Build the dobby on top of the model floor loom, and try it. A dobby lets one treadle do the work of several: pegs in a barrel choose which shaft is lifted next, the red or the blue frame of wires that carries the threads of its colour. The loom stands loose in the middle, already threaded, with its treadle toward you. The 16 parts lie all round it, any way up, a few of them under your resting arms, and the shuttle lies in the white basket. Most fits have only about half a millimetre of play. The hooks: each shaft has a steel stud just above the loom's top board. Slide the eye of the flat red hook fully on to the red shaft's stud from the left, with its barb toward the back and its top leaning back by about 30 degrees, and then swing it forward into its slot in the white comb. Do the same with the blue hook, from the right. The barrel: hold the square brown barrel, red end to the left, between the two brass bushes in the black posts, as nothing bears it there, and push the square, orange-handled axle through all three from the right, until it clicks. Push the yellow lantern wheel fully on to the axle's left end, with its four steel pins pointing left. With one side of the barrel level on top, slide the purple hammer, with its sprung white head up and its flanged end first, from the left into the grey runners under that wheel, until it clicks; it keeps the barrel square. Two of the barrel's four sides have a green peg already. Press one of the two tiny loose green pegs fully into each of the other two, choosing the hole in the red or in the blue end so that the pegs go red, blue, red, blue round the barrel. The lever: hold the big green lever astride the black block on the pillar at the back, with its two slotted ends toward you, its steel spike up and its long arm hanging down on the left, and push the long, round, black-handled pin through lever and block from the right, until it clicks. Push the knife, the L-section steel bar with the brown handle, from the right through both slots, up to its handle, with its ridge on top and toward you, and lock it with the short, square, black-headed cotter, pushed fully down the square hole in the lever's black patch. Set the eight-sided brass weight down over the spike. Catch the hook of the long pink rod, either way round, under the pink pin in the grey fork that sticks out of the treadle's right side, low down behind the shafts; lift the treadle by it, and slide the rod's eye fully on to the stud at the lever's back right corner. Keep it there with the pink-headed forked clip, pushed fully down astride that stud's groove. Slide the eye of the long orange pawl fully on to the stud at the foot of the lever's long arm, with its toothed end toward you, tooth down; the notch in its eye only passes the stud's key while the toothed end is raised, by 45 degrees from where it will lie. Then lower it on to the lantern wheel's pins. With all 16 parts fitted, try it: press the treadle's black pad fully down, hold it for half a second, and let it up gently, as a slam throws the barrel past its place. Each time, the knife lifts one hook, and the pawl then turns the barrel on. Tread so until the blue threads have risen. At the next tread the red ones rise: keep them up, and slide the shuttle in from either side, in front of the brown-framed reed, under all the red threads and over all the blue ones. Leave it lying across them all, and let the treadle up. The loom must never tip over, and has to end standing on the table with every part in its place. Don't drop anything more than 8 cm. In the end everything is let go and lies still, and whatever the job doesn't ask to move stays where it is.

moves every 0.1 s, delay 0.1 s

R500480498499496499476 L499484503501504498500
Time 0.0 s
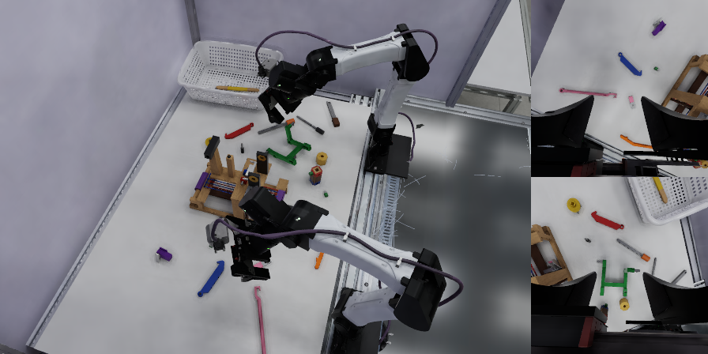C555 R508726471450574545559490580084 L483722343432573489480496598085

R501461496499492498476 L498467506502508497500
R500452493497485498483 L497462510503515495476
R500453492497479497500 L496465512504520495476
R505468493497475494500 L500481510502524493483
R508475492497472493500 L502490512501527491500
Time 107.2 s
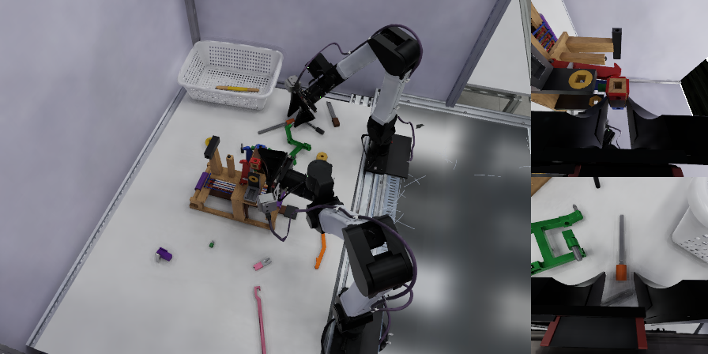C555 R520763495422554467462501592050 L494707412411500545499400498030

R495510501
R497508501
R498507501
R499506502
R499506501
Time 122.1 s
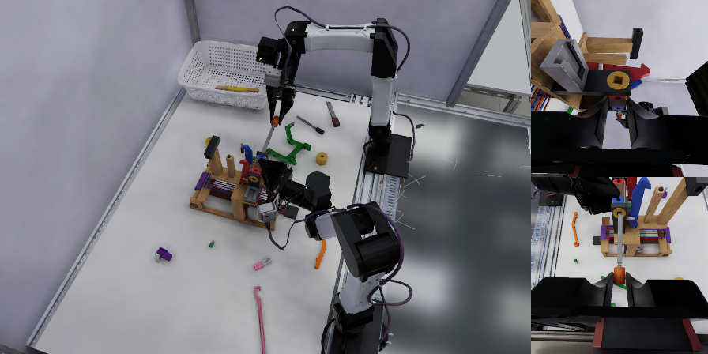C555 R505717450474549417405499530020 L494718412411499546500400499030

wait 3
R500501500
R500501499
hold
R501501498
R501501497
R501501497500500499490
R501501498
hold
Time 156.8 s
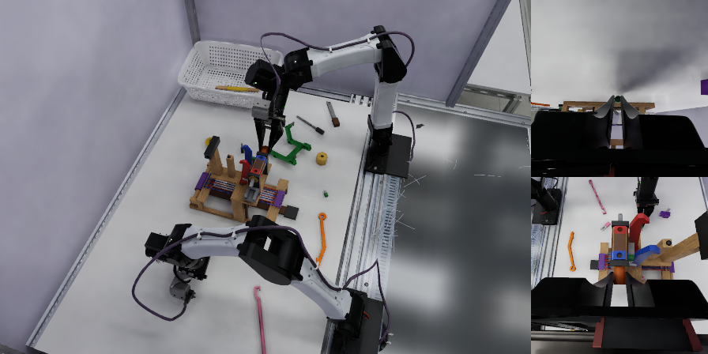C555 R497717421474549417404498529020 L457766373510594533404500529011

L509453505498506505491
L514445507498509508491
L522435511497514512491
L527430514496517516491
L528433512495519518491
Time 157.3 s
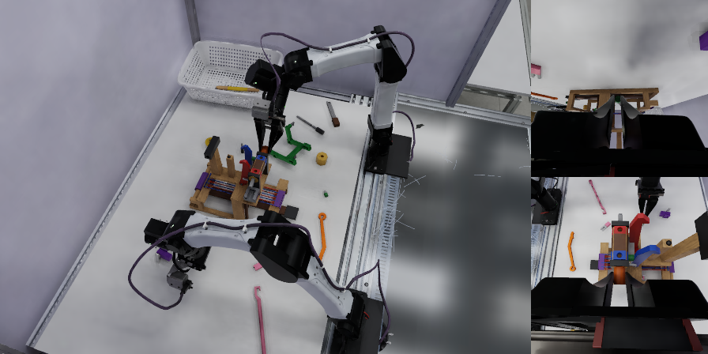C555 R497717421474549417404498529020 L460753375508595530407495537011

L529440507494519518491
L526448502493518519491
L524454498492517519491
L522457496492517520491
L522460495491517521491
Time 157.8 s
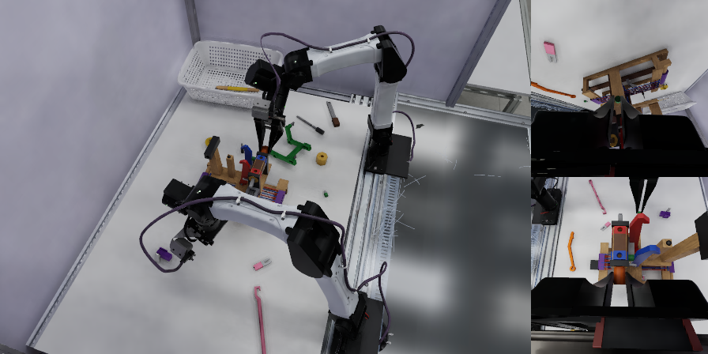C555 R497717421474549417404498529020 L470734381494597525421480558011

L519463494491517521491
L518466492490517522491
L516470490489516521491
L514472489489515521491
L511474489488514522491
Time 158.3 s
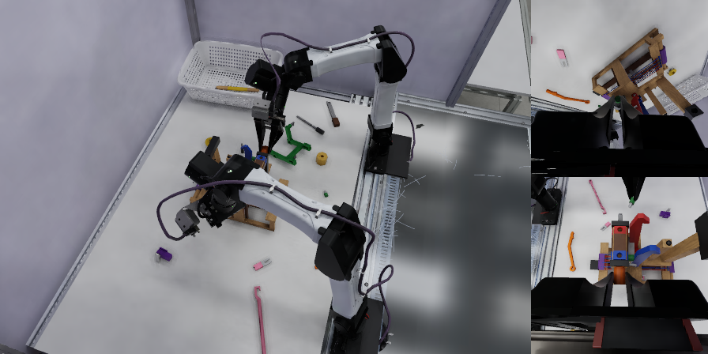C555 R497717421474549417404498529020 L476721382476595521442469575011

L509475488488514523491
L506475489487513524491
L503473491488513525491
L499472493488512526491
L497472495488511526491
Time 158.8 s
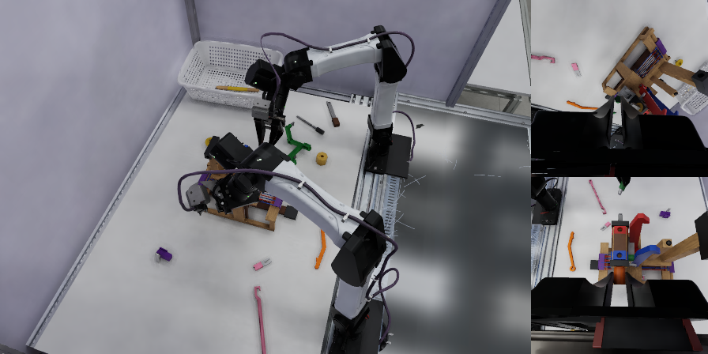C555 R497717421474549417404498529020 L482713380459590515465469589011

L495472497488510527491
L493472498488509527491
L492471501488508528491
L492470503488506528491
L493469508489505529491
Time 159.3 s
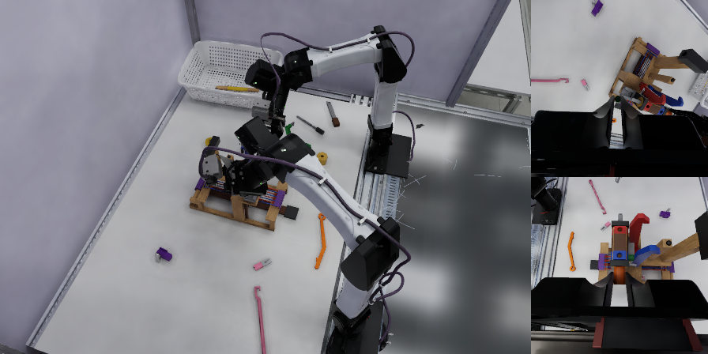C555 R497717421474549417404498529020 L483706382440579512488476596011

L494469511489505529491
L496470517490504530491
L498470521491503531491
L502476527492501530491
L505481531493500529491
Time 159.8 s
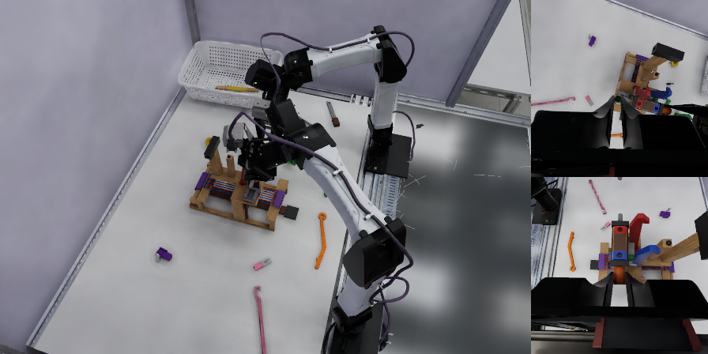C555 R497717421474549417404498529020 L486699391421561512507490599011

L502487525495498524491
L503500522496497520491
L503508518497496517491
L504509517499496515491
L503511513501497512491
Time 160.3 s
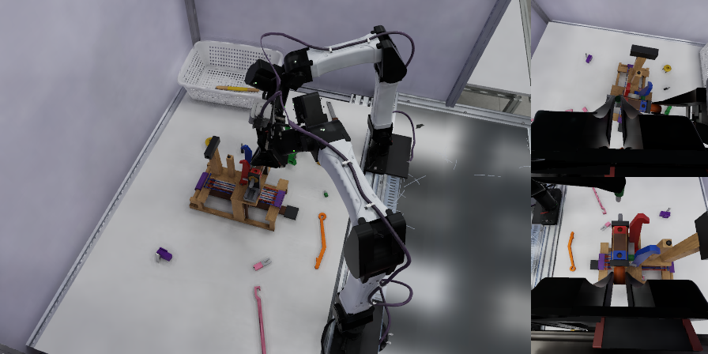C555 R497717421474549417404498529020 L491699402411543513514499599011

L499511507502496510491
L496511500502495508491
L496506499503495507491
L497502500503496506491
L497502499503497505491
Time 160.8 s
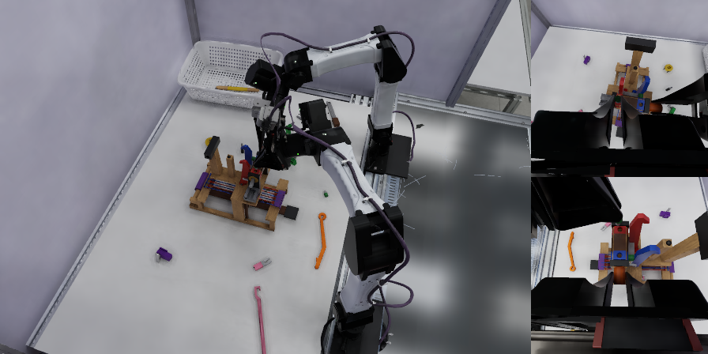C555 R497717421474549417404498529020 L492705405408539512513502599011

L497503499503497505491
L498505498502497505491
L498505497502497504491
L498501497503497504491
L498498497503497504491
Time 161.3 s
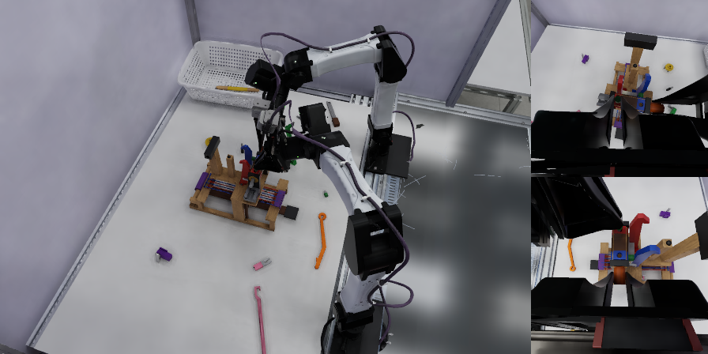C555 R497717421474549417404498529020 L492708405408538512513501599011

L498498497502497504491
L499498496502497504491
L499498496502497504491
L499498496502497504491
L499498496501498503491
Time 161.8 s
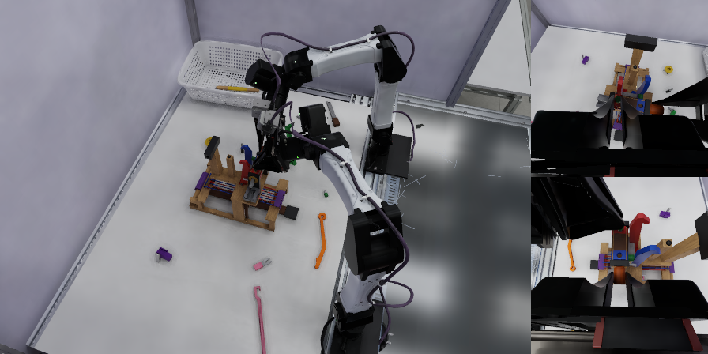C555 R497717421474549417404498529020 L491708405407536511512501599011

L500496498
L500494498
L500494498
L500494498
L500495499
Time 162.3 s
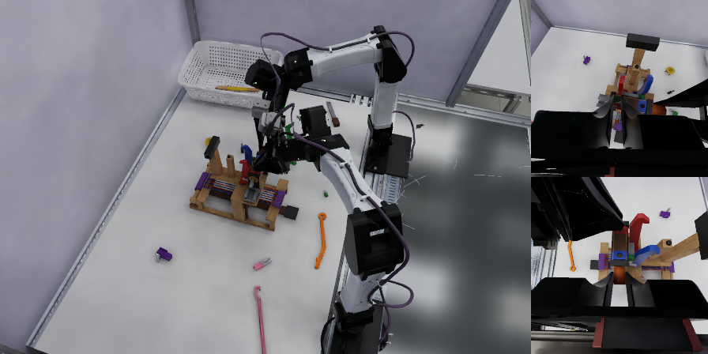C555 R497717421474549417404498529020 L491709405407535510511501599011

L500497499
hold
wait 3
L500501501500500500491
L501502501501500501491
L501502501
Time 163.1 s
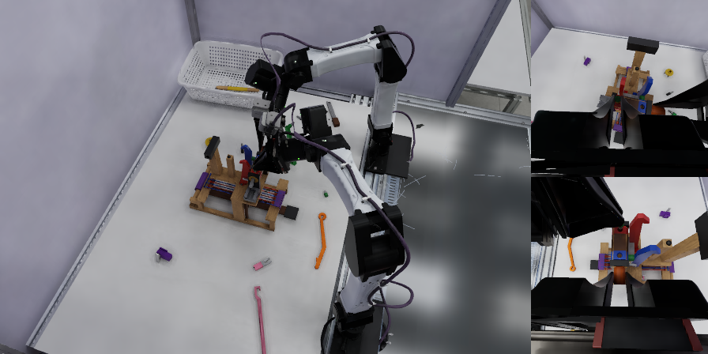C555 R497717421474549417404498529020 L491707404406534510511500599011

L501502501
hold
hold
hold
hold
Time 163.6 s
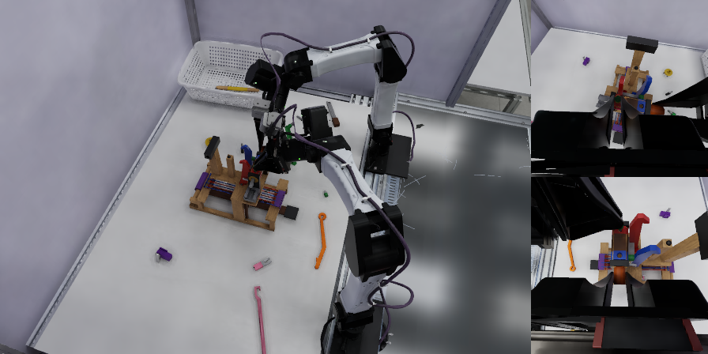C555 R497717421474549417404498529020 L491708405406533510511499599011

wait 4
L500500500
L500501500
L499501500
L499502499
hold
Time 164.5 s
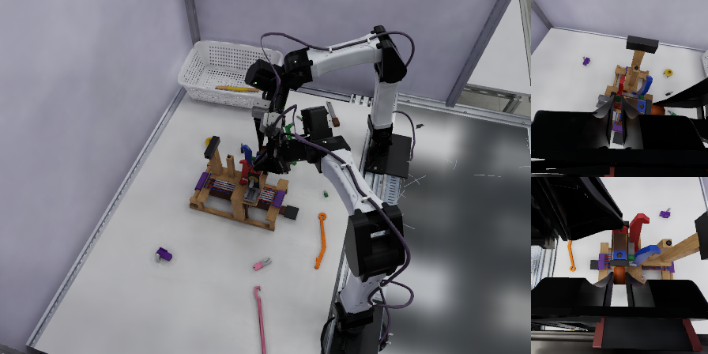C555 R497717421474549417404498529020 L491708405406533510511499599011

L499502500
hold
L499501500
L499502500
L499503500
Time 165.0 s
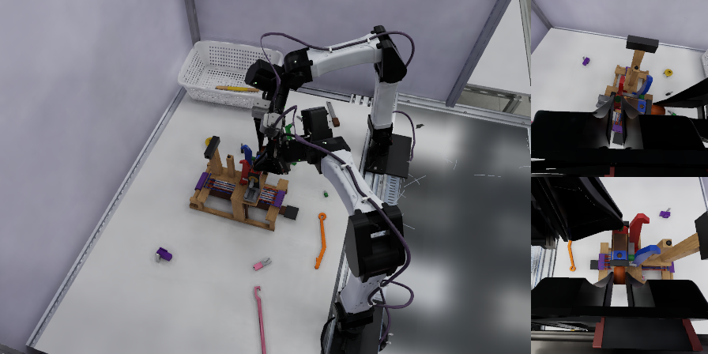C555 R497717421474549417404498529020 L491708405406533510511499599011

L499503500
L499503500
L499502500
L499503500
L499503500
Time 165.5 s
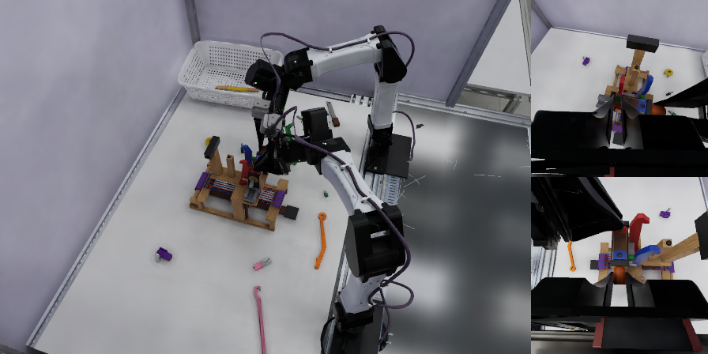C555 R497717421474549417404498529020 L491709405406532511511499599011

L499503500
L499503500
L499503500
L500503500
L500503501
L501503501
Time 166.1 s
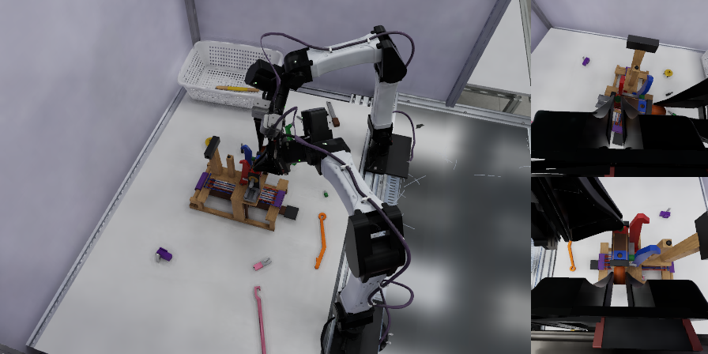C555 R497717421474549417404498529020 L491709405406532511511499599011

L501503501
L501502501
L500502500
L500502500
L500502500
L501502501
L501502501
L501502501
L500502500
L500502500
L500502500
L501502501
L501502500
L500502500
L500502500
L500502500
L501502501
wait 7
L500500500
L499498500
L499497500
L500495500
L500494500
L500492500
L499492500
L499492501
L499492501
L499492500
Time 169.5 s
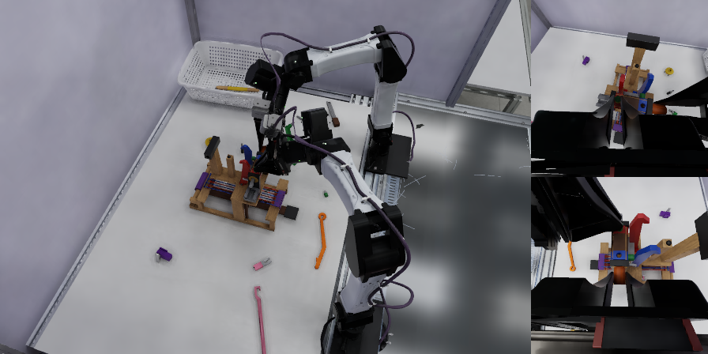C555 R497717421474549417404498529020 L492709405406533511511500599011

L499492500
L499492500
L499492500
L499492500
L499492500
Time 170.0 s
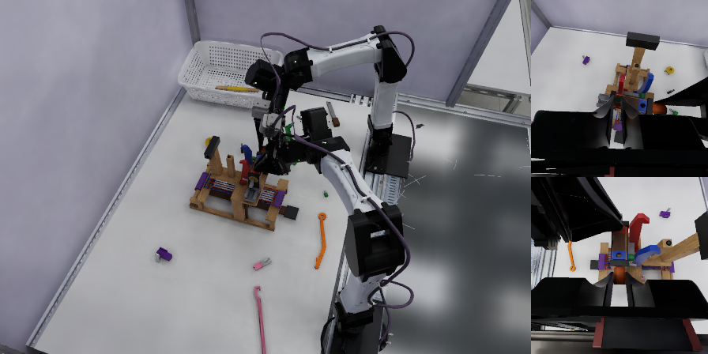C555 R497717421474549417404498529020 L492709405407534511512500599011

L499493500
L499494500
L498495500
L498496500
L499496500
L499496500
L499496500
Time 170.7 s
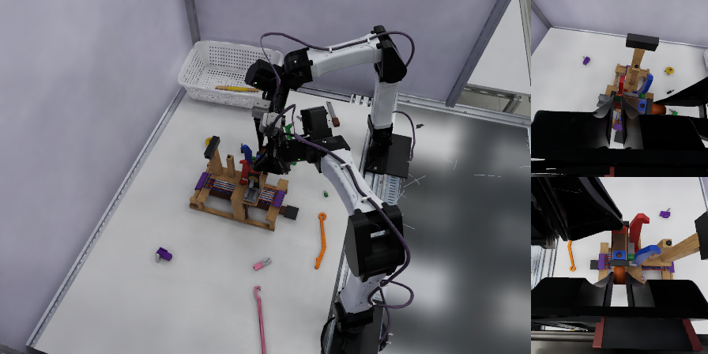C555 R497717421474549417404498529020 L491709405407534511512500599011

L499496500
L499497500
L500498499
hold
hold
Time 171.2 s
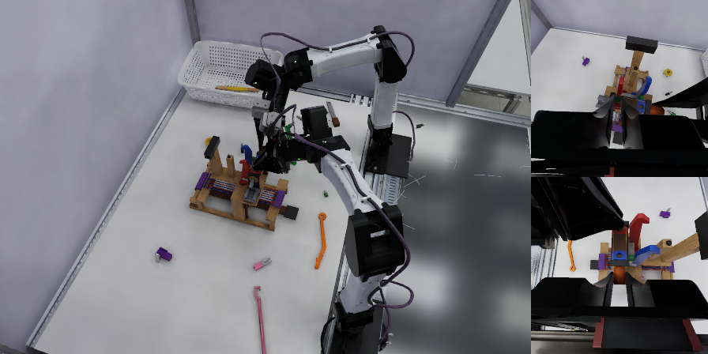C555 R497717421474549417404498529020 L491708405406533511511499599011

hold
hold
L501500499
L502500500500500501490
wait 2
L501502500
L502503500
L502503500
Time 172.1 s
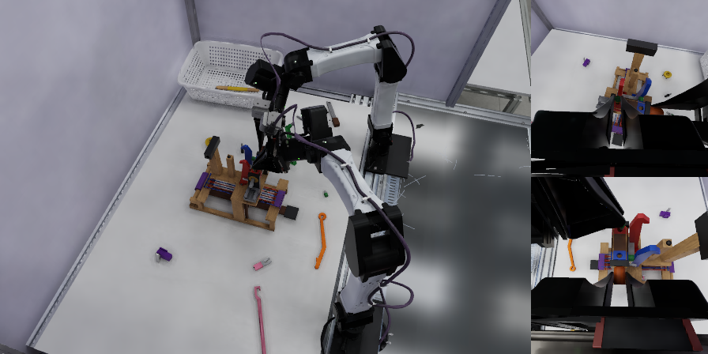C555 R497717421474549417404498529020 L491707405406532510510498599011

L502504499
L501504499
L501503499
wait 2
L500501500
L500502500
L500502500
L500502500
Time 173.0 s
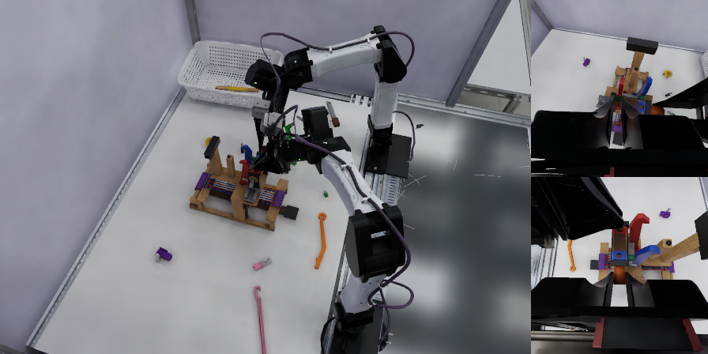C555 R497717421474549417404498529020 L491708405406532510510499599011

L500502501
L500502501
L500503500
L500503500
L500503500
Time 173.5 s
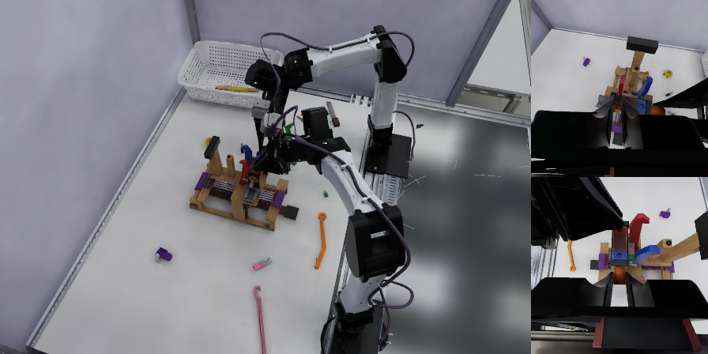C555 R497717421474549417404498529020 L491708405406532510510499599011

hold
L500502500
L499502500
L499503500
L499503500
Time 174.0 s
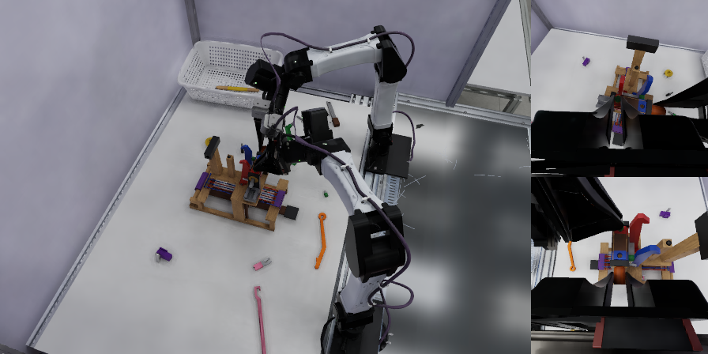C555 R497717421474549417404498529020 L491709405406532510511499599011

L500503500
L500503500
L500503500
L499503500
L500503500
L500503500
L500503500
L500503500
L500502500
L500502500
L500502500
L500502500
L500502500
L500502500
L500502500
L500502501
L500502501
L501502501
L500502501
L500502501
L500502500
L501502501
L501502501
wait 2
L500502500
L500503500
L500503500
L500504500
L500504500
L500505500
L500505500
L500506500
L499504501
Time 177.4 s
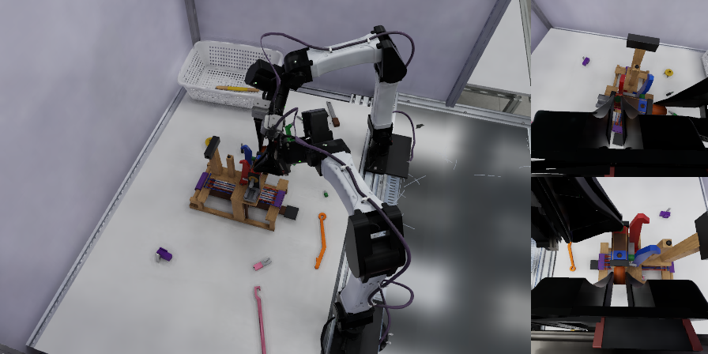C555 R497717421474549417404498529020 L491710405406532511511499599011

L499503501
L499503501
L500504501
L500504501
L500504501
L500504501
L500504501
